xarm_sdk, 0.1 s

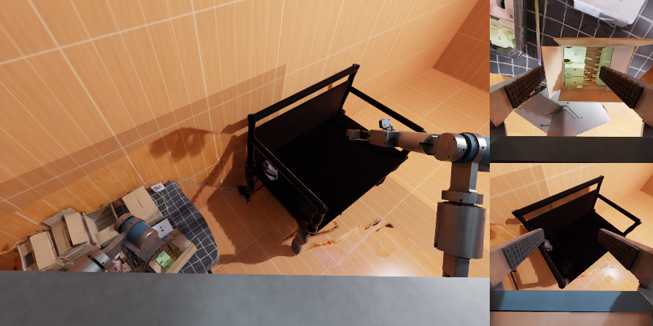R 639 -398 468, 76 1 -65, 0 -100 -1, 93. L 308 331 84, 0 0 -100, 81 -59 0, 92. Base. Camera 53 1 1049, 61 1 -79, 1 -100 0
right.set_servo_cartesian([638.6, -398.3, 467.6, -179.2, -49.6, -0.4])
right.set_gripper_position(844)
left.set_servo_cartesian([307.8, 330.6, 83.7, 179.8, 0.2, 54.0])
left.set_gripper_position(833)
base.move(0.0, 0.0, 0.0)

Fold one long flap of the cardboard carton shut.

right.set_servo_cartesian([638.5, -398.4, 467.6, -179.1, -49.6, -0.3])
left.set_servo_cartesian([314.5, 325.0, 83.6, 179.9, 0.2, 54.0])
left.set_gripper_position(848)
